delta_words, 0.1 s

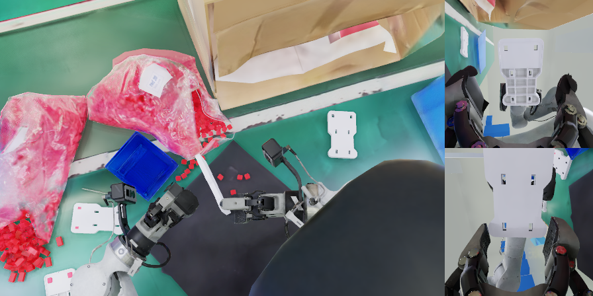R 10 815 122, -98 18 2, 18 98 4, 71. L -76 833 155, 67 -14 73, -18 -98 -2, 90. Camera 1024, 0 96 28, 100 0 0

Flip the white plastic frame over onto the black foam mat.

R right 0 tipaway 0 close 16 L right 2 up 1 away 1 tipaway 0 close 1
